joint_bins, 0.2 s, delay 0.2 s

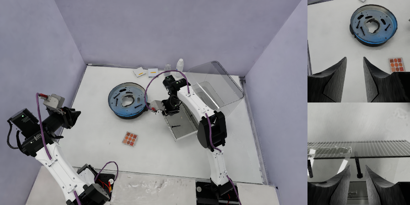R joints 32 131 119 -77 -20 -86, 374 -56 82, -14 30 -94, 90 44 1, 24. L joints 49 52 60 -48 62 34, 240 369 287, 91 -29 -30, -30 -95 2, 28. Camera -83 4 943, 52 4 -86, 8 -100 1

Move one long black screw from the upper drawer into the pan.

128 125 128 128 128 128 0 128 128 128 128 128 128 87
